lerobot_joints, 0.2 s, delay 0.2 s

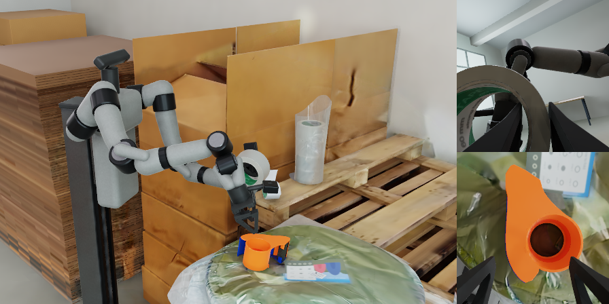R joints -46 30 -17 -81 3 80 -50, 599 -273 153, 34 17 -92, 38 -92 -3, 68. L joints -8 -11 -11 -76 31 -19 -90, 494 -96 255, -16 -78 60, -97 2 -24, 25. Camera 1008 -1587 874, -32 88 -34, 94 35 0
{"right_j1.pos": -46.2, "right_j2.pos": 30.0, "right_j3.pos": -17.3, "right_j4.pos": -80.8, "right_j5.pos": 3.0, "right_j6.pos": 80.4, "right_j7.pos": -50.2, "right_grip.pos": 75, "left_j1.pos": -8.0, "left_j2.pos": -11.4, "left_j3.pos": -10.6, "left_j4.pos": -76.4, "left_j5.pos": 31.0, "left_j6.pos": -19.1, "left_j7.pos": -89.9, "left_grip.pos": 27}

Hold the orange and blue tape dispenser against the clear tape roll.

{"right_j1.pos": -46.0, "right_j2.pos": 30.0, "right_j3.pos": -17.1, "right_j4.pos": -81.2, "right_j5.pos": 3.6, "right_j6.pos": 80.4, "right_j7.pos": -49.1, "right_grip.pos": 75, "left_j1.pos": -8.4, "left_j2.pos": -11.5, "left_j3.pos": -10.7, "left_j4.pos": -76.2, "left_j5.pos": 31.4, "left_j6.pos": -19.7, "left_j7.pos": -90.3, "left_grip.pos": 0}
